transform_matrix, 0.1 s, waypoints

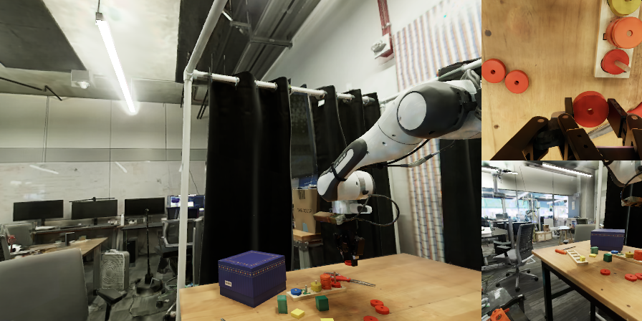R 619 -199 109, 0 3 -100, 99 -13 0, 36. Camera -44 499 369, 91 -40 14, -40 -92 -5
matrix: 0.128 0.992 0.005 0.619 0.991 -0.128 0.025 -0.199 0.026 0.002 -1.000 0.109; gripper: 0.036

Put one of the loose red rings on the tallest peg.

matrix: 0.144 0.990 0.000 0.650 0.990 -0.144 0.007 -0.193 0.007 -0.001 -1.000 0.113; gripper: 0.000
